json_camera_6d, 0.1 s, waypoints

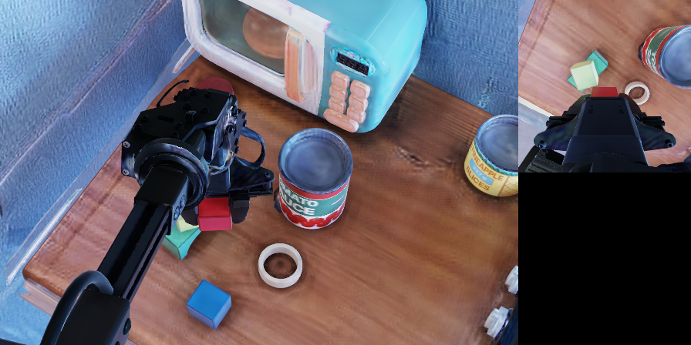R -39 29 752, 0 45 89, 100 -4 2, 29. Camera 781, 0 -45 -89
{"arm": {"position": [-0.039, 0.029, 0.752], "rotation": [-0.043, -0.893, 0.448, 0.999, -0.040, 0.015], "gripper": 0.029}}

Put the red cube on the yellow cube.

{"arm": {"position": [-0.060, 0.016, 0.759], "rotation": [0.007, -0.894, 0.447, 1.000, 0.004, -0.007], "gripper": 0.000}}
